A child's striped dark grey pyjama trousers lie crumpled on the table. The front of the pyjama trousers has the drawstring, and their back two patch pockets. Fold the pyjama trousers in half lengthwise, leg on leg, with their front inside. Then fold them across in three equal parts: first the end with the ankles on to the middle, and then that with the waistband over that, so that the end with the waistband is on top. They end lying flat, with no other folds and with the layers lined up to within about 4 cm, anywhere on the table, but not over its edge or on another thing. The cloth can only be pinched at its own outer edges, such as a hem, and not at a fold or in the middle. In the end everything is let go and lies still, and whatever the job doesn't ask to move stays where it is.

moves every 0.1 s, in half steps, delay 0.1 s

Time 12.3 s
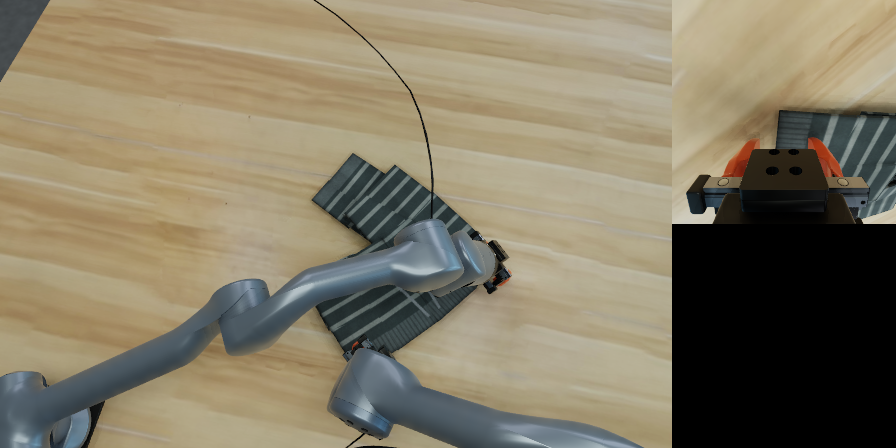C567 R515733290511594533561520423049 L567733330549582530448500585049

R502510502 L500510498
R500500500 L500500500
hold
R500500500
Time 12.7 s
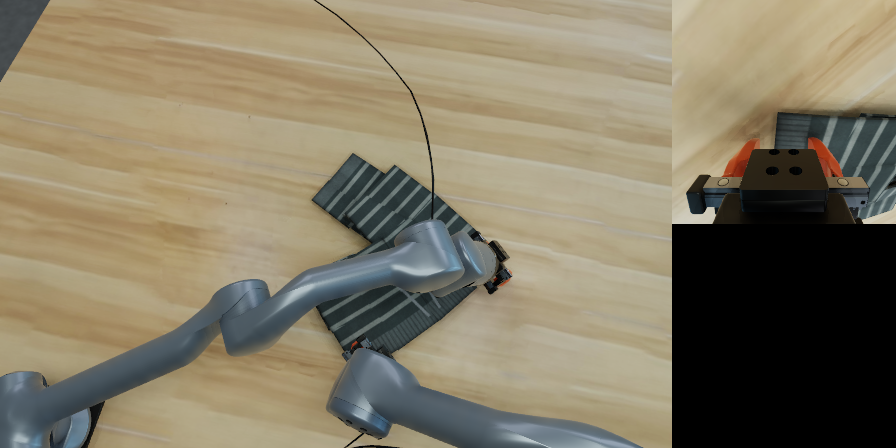C567 R515733290511594533561520423048 L568733330549582530448500585049

hold
R500504500
R500508500
R500500500 L500500500
R500500500
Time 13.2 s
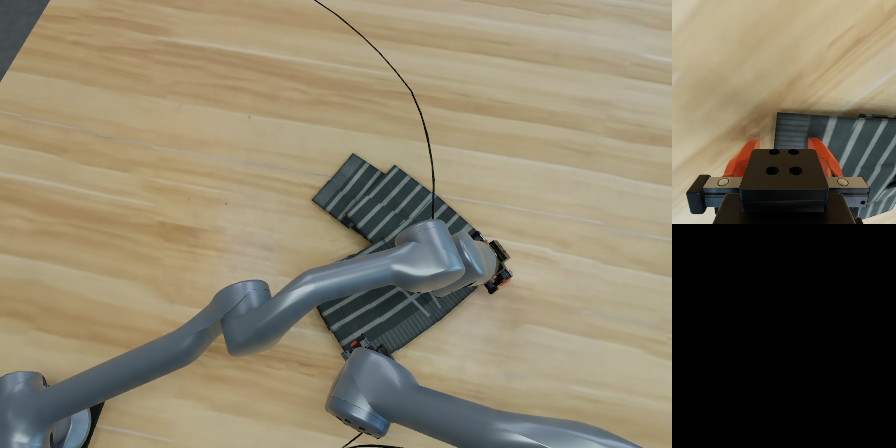C567 R515733291511594533561520423048 L568733330549582530448500585049

hold
hold
R500502500500500500460 L500500500500500500460
R500502500500500500460 L500500500500500500460
